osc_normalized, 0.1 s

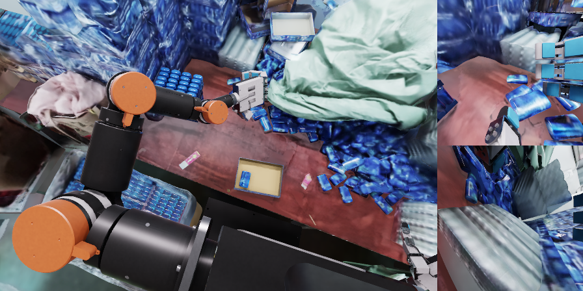R 279 -477 146, 79 1 -61, -32 86 -40, 142, tips -101 -34 149, -164 -200 127, -134 -219 125, -105 -237 123. L 617 231 73, 46 64 -61, 87 -45 19, 44, tips -100 58 140, -110 133 142, -71 128 132, -41 137 124. Camera 85 158 939, 31 10 -95, 30 -95 0

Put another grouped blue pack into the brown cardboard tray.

[0.000, 0.000, 0.000, 0.000, 0.000, 0.000, -0.99, 0.000, 0.000, 0.000, 0.000, 0.000, 0.000, 0.000, 0.000, 0.000, 0.000, 0.000, 0.000, -0.110, -0.005, 0.029, 0.054, 0.077, -0.082, 0.40, 0.000, 0.000, 0.000, 0.000, 0.000, 0.000, 0.000, 0.000, 0.000, 0.000, 0.000, 0.000]
